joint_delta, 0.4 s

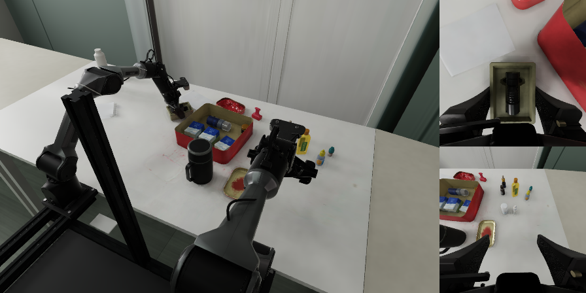R joints 1 47 -36 0 45 0, 228 -296 195, 64 0 -76, 0 -100 0, 96. L joints -4 137 -111 -18 54 46, 535 232 22, 26 -22 -94, -66 -75 -1, 75. Camera -285 -358 703, 67 32 -67, 43 -90 0

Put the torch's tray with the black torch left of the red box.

L504508496496501505522
